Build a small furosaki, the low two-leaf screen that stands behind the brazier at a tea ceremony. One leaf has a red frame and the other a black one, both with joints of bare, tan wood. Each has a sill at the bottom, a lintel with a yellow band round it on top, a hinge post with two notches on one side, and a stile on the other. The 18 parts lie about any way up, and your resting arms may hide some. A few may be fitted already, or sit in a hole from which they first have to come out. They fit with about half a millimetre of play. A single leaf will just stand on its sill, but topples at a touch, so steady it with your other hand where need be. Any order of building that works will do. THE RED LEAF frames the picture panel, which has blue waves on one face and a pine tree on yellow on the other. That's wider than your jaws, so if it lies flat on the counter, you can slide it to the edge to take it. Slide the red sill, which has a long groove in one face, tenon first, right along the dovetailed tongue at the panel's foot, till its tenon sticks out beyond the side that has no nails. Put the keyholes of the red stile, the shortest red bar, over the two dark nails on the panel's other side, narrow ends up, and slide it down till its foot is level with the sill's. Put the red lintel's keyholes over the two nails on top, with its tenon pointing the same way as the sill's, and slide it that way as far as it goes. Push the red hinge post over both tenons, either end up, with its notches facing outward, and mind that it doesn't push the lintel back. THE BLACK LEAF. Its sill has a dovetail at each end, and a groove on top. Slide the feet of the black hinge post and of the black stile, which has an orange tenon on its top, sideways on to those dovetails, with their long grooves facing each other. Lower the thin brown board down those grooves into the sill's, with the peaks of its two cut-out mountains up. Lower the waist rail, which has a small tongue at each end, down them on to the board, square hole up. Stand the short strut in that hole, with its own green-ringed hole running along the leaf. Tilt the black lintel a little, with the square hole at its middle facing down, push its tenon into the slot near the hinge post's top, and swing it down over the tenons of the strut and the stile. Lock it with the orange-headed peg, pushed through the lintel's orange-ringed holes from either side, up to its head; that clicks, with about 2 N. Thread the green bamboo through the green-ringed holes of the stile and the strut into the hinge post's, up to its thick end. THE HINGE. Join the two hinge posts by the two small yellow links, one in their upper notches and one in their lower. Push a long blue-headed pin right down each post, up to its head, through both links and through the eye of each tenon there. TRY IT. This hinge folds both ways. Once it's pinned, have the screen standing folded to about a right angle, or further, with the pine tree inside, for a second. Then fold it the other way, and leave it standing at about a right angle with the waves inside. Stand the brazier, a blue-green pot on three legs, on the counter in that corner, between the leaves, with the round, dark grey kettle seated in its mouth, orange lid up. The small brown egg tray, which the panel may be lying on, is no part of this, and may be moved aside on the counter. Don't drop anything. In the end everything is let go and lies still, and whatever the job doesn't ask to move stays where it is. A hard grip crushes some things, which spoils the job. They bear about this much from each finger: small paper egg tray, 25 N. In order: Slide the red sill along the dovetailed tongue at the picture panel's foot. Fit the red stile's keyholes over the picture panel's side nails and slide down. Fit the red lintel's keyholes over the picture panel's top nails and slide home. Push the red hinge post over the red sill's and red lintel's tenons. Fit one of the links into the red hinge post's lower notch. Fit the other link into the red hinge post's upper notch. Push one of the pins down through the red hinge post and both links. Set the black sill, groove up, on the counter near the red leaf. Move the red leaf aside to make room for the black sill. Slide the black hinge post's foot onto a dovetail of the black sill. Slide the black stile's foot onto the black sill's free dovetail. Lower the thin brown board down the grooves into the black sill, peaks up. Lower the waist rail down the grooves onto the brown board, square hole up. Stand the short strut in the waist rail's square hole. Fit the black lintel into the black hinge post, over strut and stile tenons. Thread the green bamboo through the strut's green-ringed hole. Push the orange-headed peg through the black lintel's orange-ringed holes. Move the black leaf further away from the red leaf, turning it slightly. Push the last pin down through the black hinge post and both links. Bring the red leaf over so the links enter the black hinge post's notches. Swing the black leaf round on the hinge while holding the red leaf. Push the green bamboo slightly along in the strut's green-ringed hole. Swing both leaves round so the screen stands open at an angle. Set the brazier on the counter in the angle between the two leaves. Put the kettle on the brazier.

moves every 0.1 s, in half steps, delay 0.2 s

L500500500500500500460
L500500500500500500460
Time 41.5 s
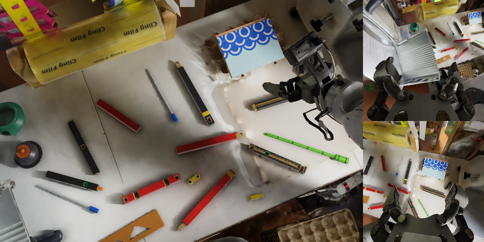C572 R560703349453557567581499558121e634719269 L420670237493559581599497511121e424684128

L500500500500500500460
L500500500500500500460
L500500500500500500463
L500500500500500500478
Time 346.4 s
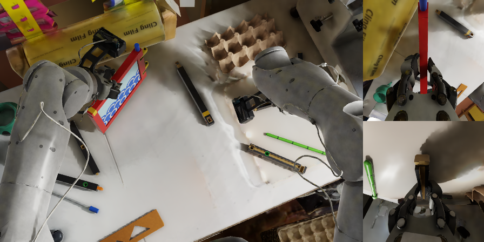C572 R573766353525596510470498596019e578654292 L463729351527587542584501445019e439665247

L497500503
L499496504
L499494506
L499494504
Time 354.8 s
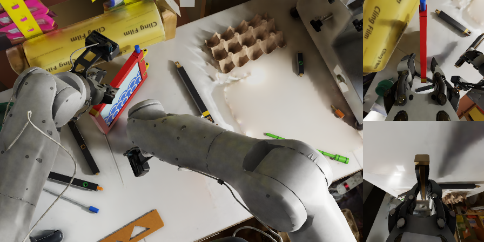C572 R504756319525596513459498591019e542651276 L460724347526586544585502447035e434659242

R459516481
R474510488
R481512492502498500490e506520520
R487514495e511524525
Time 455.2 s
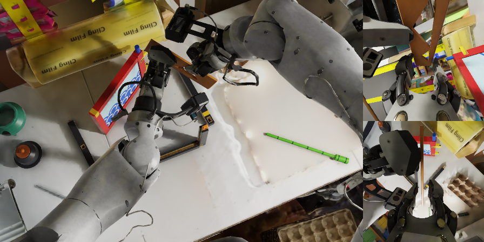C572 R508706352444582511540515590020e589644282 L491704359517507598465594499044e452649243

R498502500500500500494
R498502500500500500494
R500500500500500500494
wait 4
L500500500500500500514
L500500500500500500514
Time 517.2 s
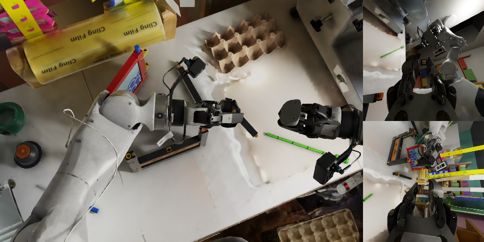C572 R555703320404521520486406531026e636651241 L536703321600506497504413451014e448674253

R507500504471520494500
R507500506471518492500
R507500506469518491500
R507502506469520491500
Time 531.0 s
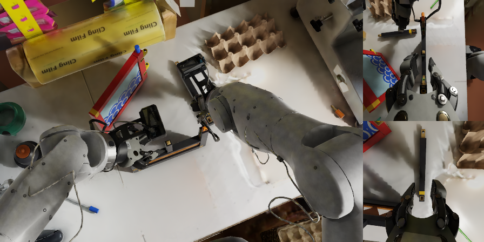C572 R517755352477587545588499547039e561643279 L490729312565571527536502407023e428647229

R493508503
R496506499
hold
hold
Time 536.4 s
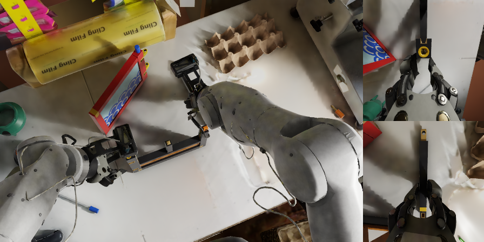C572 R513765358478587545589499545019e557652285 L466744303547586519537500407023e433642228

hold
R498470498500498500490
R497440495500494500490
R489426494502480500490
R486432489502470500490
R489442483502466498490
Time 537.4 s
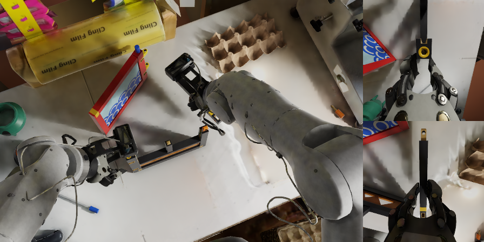C572 R513751351471588536575497566019e561642279 L466744303547586519537500407023e433643229

R484450478502466500490
R487454475500466498490
R486454472502464498490
R484454472502464500490
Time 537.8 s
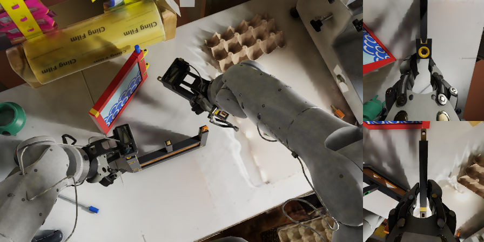C572 R512743345464590525552497585019e567638276 L466744303547586519537500407023e433643229

R482456469502464500490
R482458469502464500490
R480456469500464500490e526492495
R482456469500464500490e529496498
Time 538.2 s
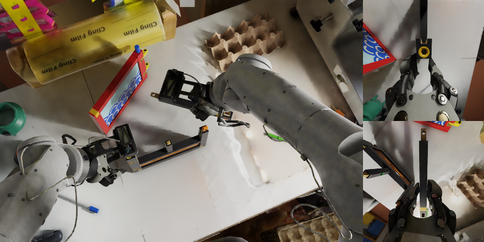C572 R511736338461591514528497596019e570636273 L466744303547586519537500407023e433643229

R480456469502464502490
R481460467502466500490
R481462465502464500490
R481470465500466500490e532508511
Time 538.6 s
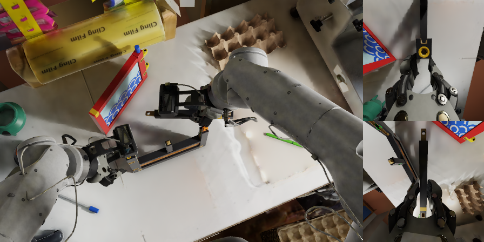C572 R510730331461592503502498600019e574635273 L466744303547586519537500407023e433643229

R482478471500472502490e537512518
R481484473499478504490
R487488487502488502490
R488490489502490502490
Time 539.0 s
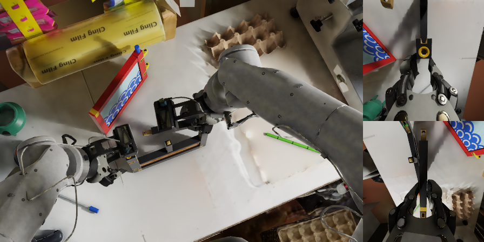C572 R508727324463593494480499598019e579636274 L466744303547586519537500407023e433643229

R489490485500488502490e523514515
R487490483500488502490e528516521
R487490487499488504490
R488492487500488502490
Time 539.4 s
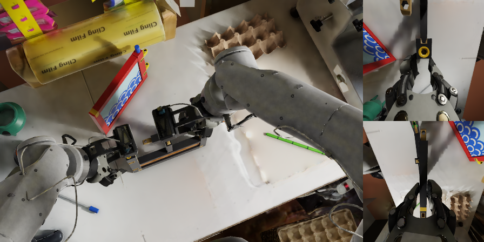C572 R508727321465593491472499596019e581637276 L466744303547586519537500407023e433643229

R488492487500490502490
R488492489502492502490e516512512
R491492494e516512512
R490492498
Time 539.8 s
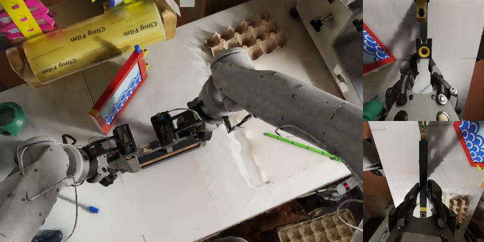C572 R507726318466593488466499594019e583639278 L466744303547586519537500407023e433643229

R493492503
R493492503
R493492503
R494494501
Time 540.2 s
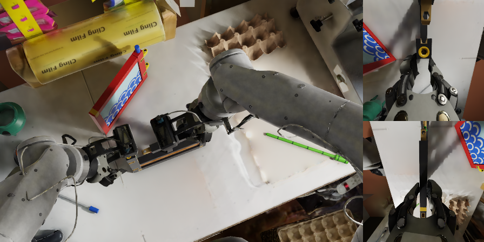C572 R507726318465593487464499593019e585640279 L466744303547586519537500407023e433643229

R496496501
hold
hold
hold
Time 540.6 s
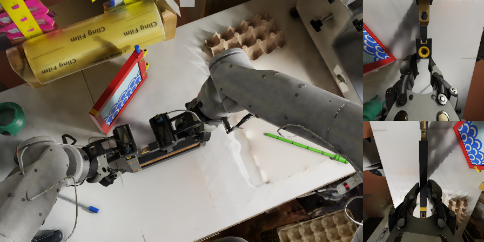C572 R506726318465593488464499593019e585640279 L466744303547586519537500407023e433643229

hold
L504506501500500500517
L506512501500500500517
L508514502500502500510
L510514502
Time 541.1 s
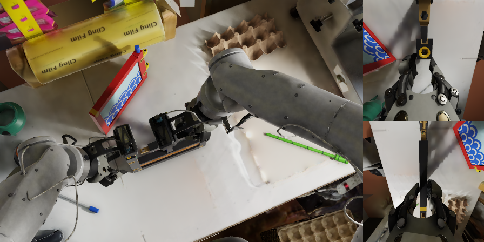C572 R506726318465593488464499593019e585640279 L466745303546587519537500407033e433643229

L511510505
L509508504
L507508504
L507508504
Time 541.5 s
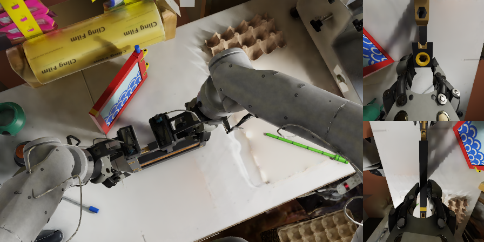C572 R506726318465593488464499593019e585640279 L468748303546587518536500407039e433644231

L507506504
L507504504
L507504504
L507506504
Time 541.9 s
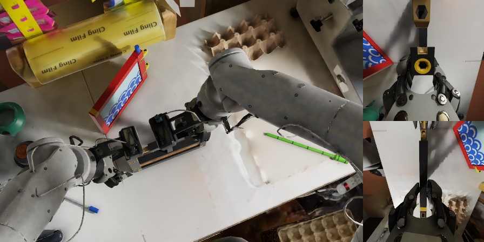C572 R506726318465593488464499593019e585640279 L469750303546587518536500407039e434645232

L507506504
L507506504
L509504504
L509504504e491508502
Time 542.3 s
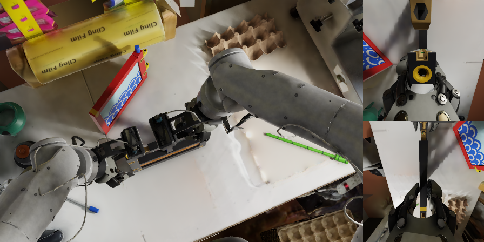C572 R506726318465593488464499593019e585640279 L469752304546587518536500407039e434646233

L507504504e491510502
L505504505
L501500504502500498468
L502498502502500498468
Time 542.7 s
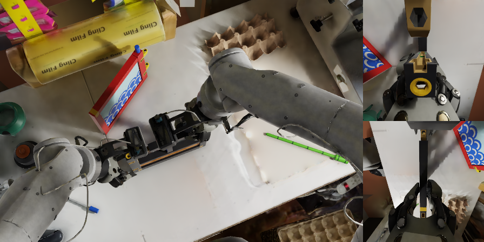C572 R506726318465593488464499593019e585640279 L471753304546587518536500407039e433647233

L502498500500500498480
L502498500500500500489
L504498501500500500489
L502498500500500500489
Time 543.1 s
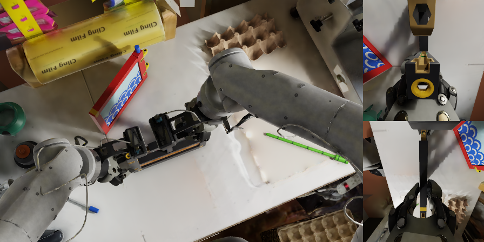C572 R506726318465593488464499593019e585640279 L470753304546587519536501407019e433648233

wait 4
R497500497
R491502496
R487502495498500500490
R488504497e500514516
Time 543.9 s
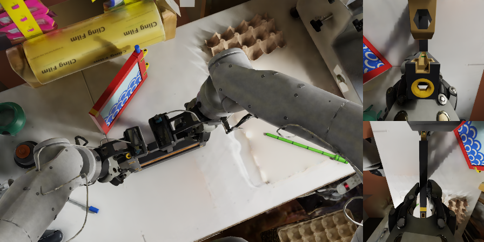C572 R506726318465593488464499593019e585640279 L471753304546587519536501407019e433648234

R496504499e505514515
hold
hold
hold
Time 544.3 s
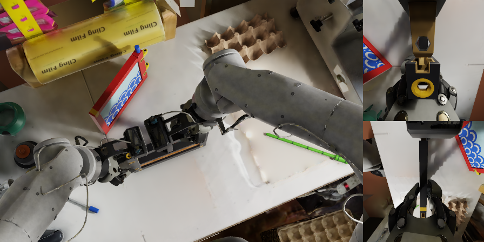C572 R504726317465593487464499593019e584641281 L471753304546587519536501407019e433648233

hold
R500502500498500498490
R500504498
hold
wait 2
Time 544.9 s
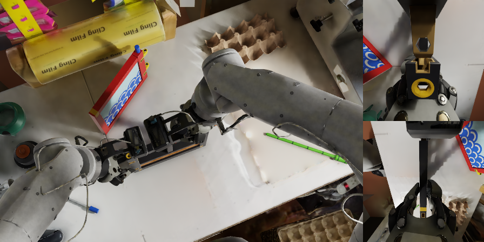C572 R504726317465593486464500593019e584642281 L471753304546587519536501407019e433648233

hold
R498502500500500498490
hold
R494502501
R492502498e507514514
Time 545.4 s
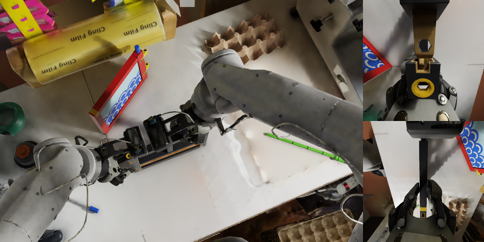C572 R503726317466593486464500593019e584642281 L471753304546587519536501407019e433648233

R491502496e511518517
R487498493
R489498494
R491498494
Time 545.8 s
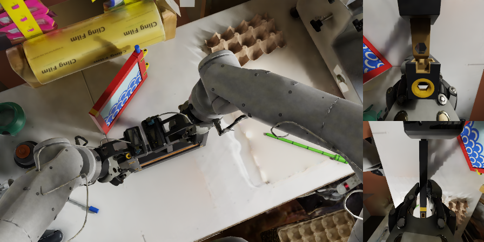C572 R503727317467594487464500593019e585643282 L471753304546587519536501407019e433648233

R491498494
R491498496
R491498494
R493498494
R495498495
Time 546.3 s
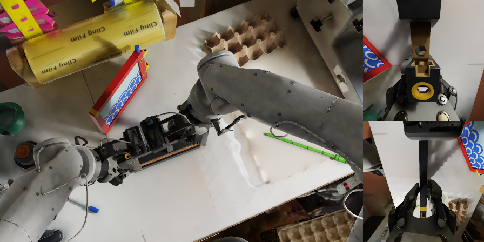C572 R502727317467593487464500593019e584644283 L470753304546587519536501407019e433647233

R495498495
R495498497
R497498497
hold
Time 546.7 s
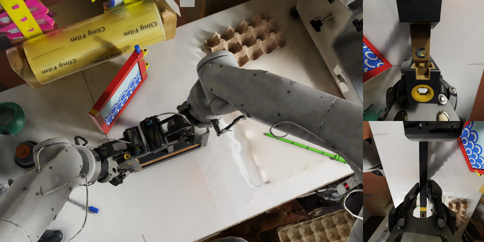C572 R502727317467593487464500593019e584644283 L470753304546587519536501407019e433647233

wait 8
R500498498
R504498499
R504496499
R504494499e521512509
R504494501e519512508
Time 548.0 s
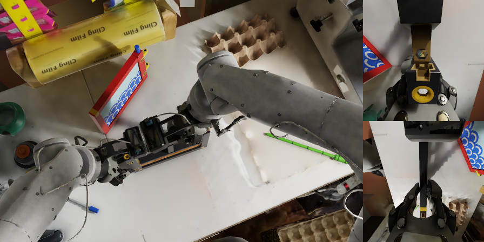C572 R502727316466593487464500593019e585644283 L470753304546587518536501407019e433647233

hold
hold
hold
hold
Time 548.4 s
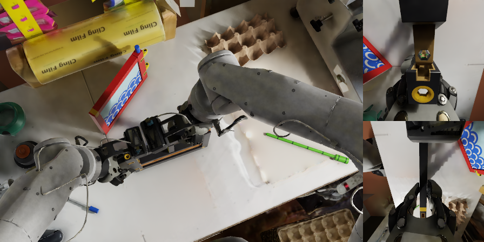C572 R502726316466593487464500593019e587645284 L471753304546587519536501407019e433647233

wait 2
R503500503
R503500503 L500500500
R503500503e514514511 L500500500500500502490
Re515518514 L502500500499500504490
L500498500499500506490
L500498502499500506490
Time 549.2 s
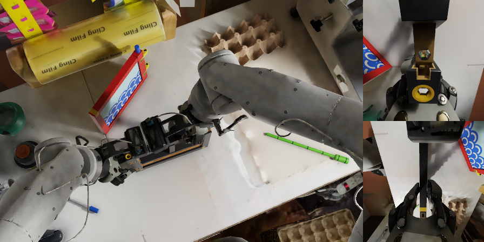C572 R502726316467593487464500593019e588646285 L471753304546587518536500407019e433647234

hold
hold
Re510514508
Re510512508
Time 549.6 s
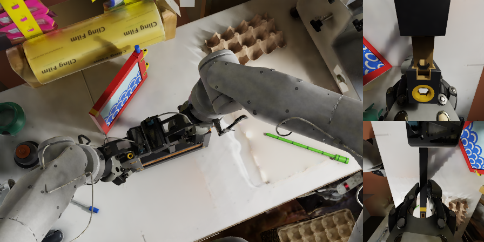C572 R502726316466593486464501593019e588647285 L472753305544588518536501407019e435647234

hold
hold
hold
R500500500500500502490
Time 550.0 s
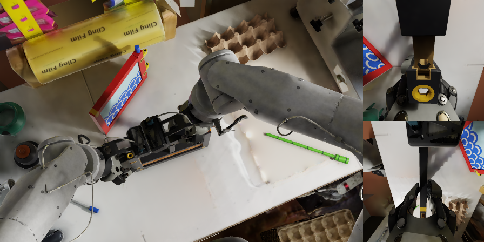C572 R502726316466593487464500593019e589649286 L471753305544588518536501407019e435647234

R498502498499502504490
R499502496499504504490
R499502496499504504490
R497502497501502504490e516516510
R493502496501500504490e516520512
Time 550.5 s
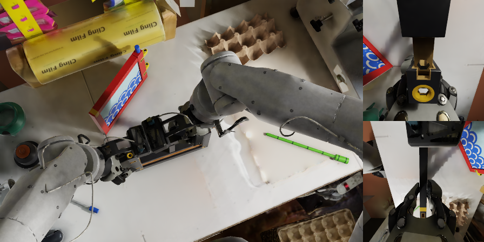C572 R502726316464592487466500594019e591649287 L471753305544588518536501407019e435647234

R489502494497500505490
R489504494
R493502496
R494500499
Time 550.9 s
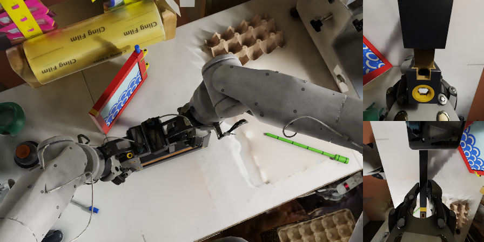C572 R501727315462592487466499594019e593652288 L471753305544588518536501407019e435647234

hold
hold
hold
hold
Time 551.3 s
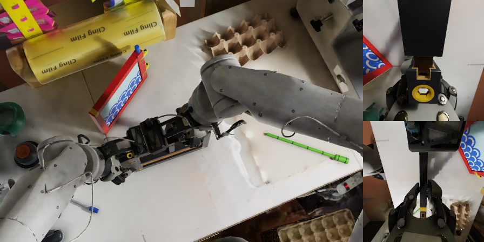C572 R500727315462591487466500594019e592652288 L471753305544588518536501407019e435647234

R497500497
R493500496500502502490
R491502496
R491502496
R495502497
Re507508504
Re507508504
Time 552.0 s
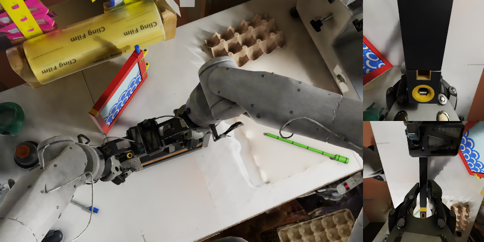C572 R499727314461591487467500594019e592652289 L471753305544588518536501407019e435647234

hold
hold
hold
R500502500499500504490
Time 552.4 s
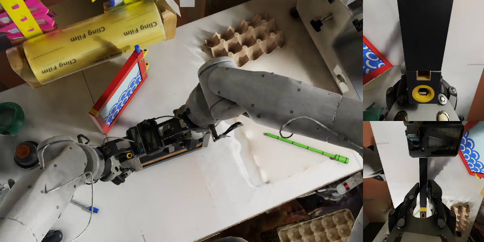C572 R499727314461591487467500594019e592653289 L471753305543588518536501407019e435647234

hold
R502502500499500504490
R502504500499500504490
R502504500499500506490
R500504500
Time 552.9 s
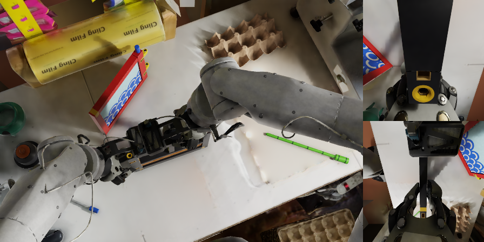C572 R499728314459590486467499594019e593654289 L471753305543588518536501407019e435647234

R500504500497500503490
R500504500497500505490e514520509
R502504500e512518509
hold
